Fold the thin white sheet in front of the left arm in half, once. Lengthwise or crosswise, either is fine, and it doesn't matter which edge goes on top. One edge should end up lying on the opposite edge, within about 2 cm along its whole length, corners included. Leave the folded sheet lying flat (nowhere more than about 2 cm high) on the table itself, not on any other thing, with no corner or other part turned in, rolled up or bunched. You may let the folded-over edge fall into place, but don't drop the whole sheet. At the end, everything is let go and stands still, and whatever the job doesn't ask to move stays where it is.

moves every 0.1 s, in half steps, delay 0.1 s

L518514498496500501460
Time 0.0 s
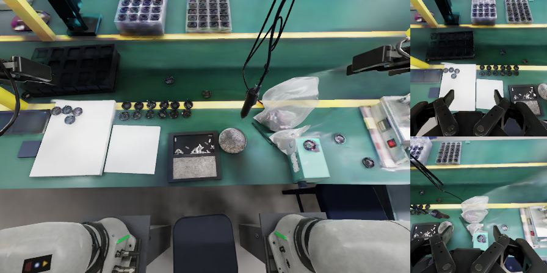C566 R589577322499587549600501500089e577532171 L408582320499589545600500502089e431529172

L536530496493500504460
L552544496491500504460
L553548498491500504460
L553550498491500504460
L535530500494498501470
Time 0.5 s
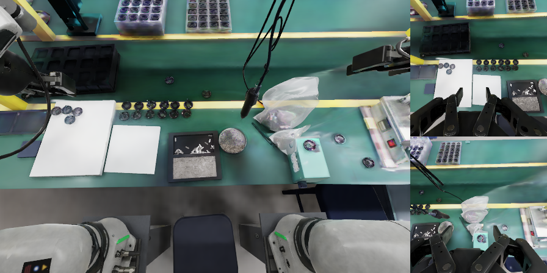C566 R589577322499587549600501500089e577532171 L418591318496592538600504502050e431528173

L533532500494498501480
L536542498491500504490
L551560496489500505500
L533534500
L526534498494500501500
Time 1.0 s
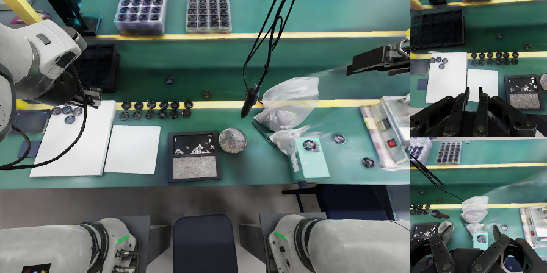C566 R589577322499587549600501500089e577532171 L428602317493595531600507502025e430523178

L534546496491500504500
L549564497489500505500
L531538503
L524536498494500501500
L528548496491500504500
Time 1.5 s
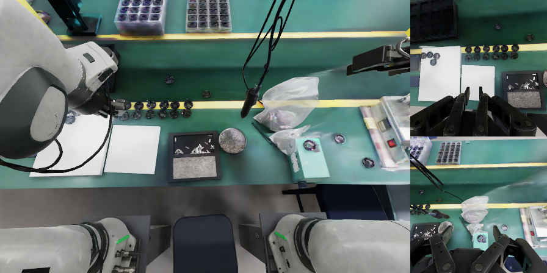C566 R589577322499587549600501500089e577532171 L436613316490596524600510501025e430517186

L540568497489500505500
L528542506
L523538501494500501500
L524548496491500504500
L534570498489500505500
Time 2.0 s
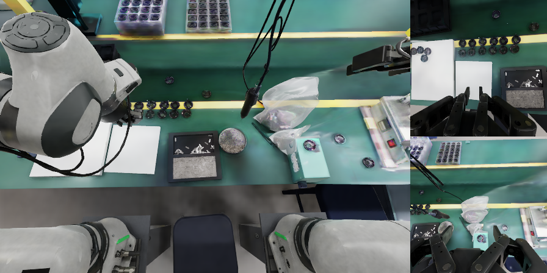C566 R589577322499587549600501500089e577532171 L443626315487598517599513500025e432511197

L522544507495498503500
L515540503495498503500
L516550498493500506500
L524572498489500505500
L516548507492500502500
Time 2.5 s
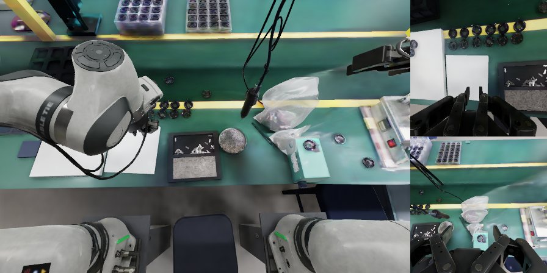C566 R589577322499587549600501500089e577532171 L449640314484598509599516499025e435505215

L512542505495500503500
L512552499493500506500
L518570498491500504500
L512548507492500502500
L504534507
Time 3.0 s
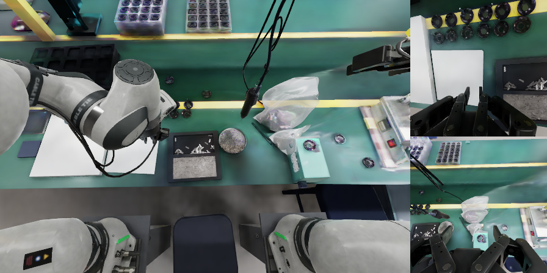C566 R589577322499587549600501500089e577532171 L452655314481598501598519498025e436503238

L504532501
L506536499
L501532504
L501520504
L502516501
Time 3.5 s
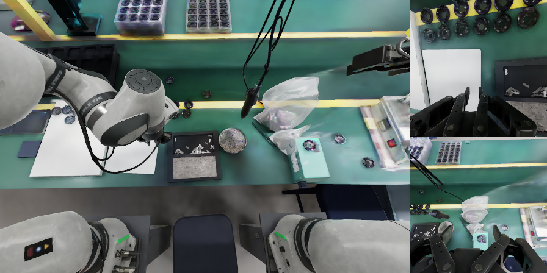C566 R589577322499587549600501500089e577532171 L453662314480598501598520498025e431505252

L502516501
L503516503
L503516503
L502516501
L502510501
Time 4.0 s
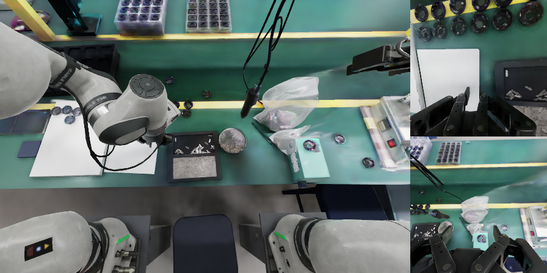C566 R589577322499587549600501500089e577532171 L453666314480598501598520498025e428506258

L502504501
hold
hold
hold
L498506500
L498512499
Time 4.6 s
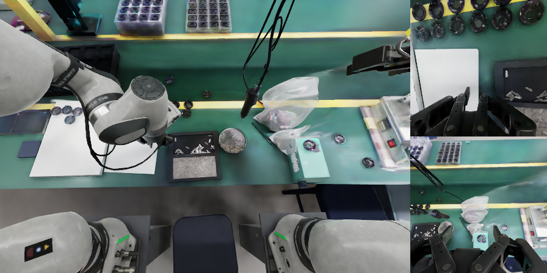C566 R589577322499587549600501500089e577532171 L453667314480598501598520498025e428507260

L500514498
L502514500
L500514502
L502514500
L502512500
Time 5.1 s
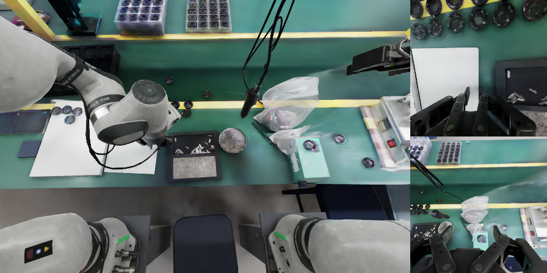C566 R589577322499587549600501500089e577532171 L453670313480598501598520498025e426508264

L500508502
L502508501
L502510501
L502508501
L500506500
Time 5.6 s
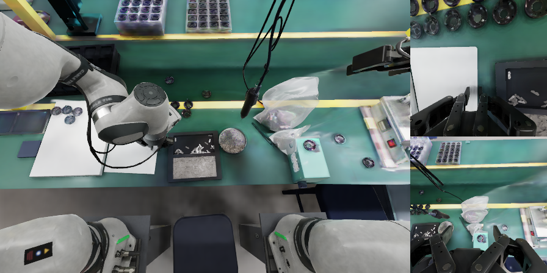C566 R589577322499587549600501500089e577532171 L453672314480598501598520498025e425510267

L502504500
L502506500
L502506500
L500506502
L500500500
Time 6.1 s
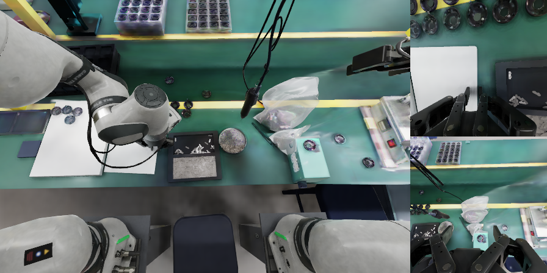C566 R589577322499587549600501500089e577532171 L453673313480598501598520497025e425510268

hold
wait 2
L500500500500500500475
L500498500500500500475
L500498500500500500478
L500498500500500500488
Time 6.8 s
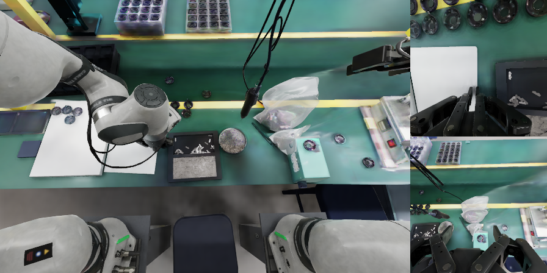C566 R589577322499587549600501500089e577532171 L453673313480598501598520498010e425510267

L500500498500500500492
L502500500500500500492
L500500500500500500492
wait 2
L500484500498500492492
L498470500498500484492
L483452498498498476492
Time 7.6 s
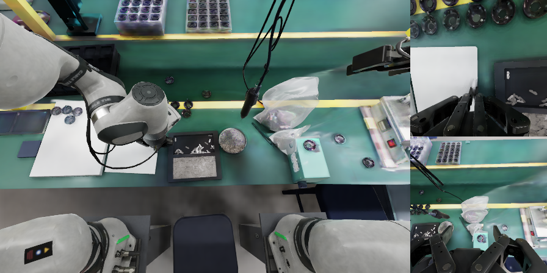C566 R589577322499587549600501500089e577532171 L453671314484599500599516498009e426509265

L478446493499500471492
L474442494499500467492e561476377
L467434498500498463492e553482375
L452430497502498456492e533486379
L446428498503498452492e517488387
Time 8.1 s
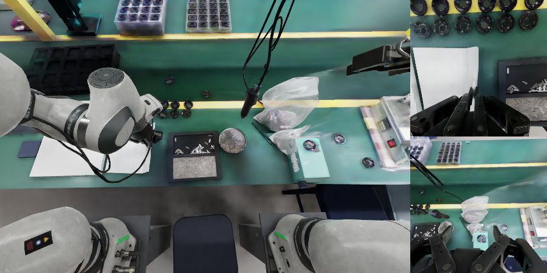C566 R589577322499587549600501500089e577532171 L448662313499600498600501499009e432504247

L450434497505498452492e501492409
L454444498506498454492e491496434
L455462500503498462492e482498469
L456482498500500475492
L459494501500500482492
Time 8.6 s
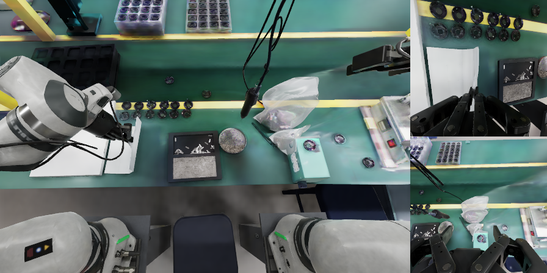C566 R589577322499587549600501500089e577532171 L435650313530595500595470501009e432502232

L457494502501498479492
L452500499501498479492
L452506499500498482492
L453512501500498482492
L449516502500498482492
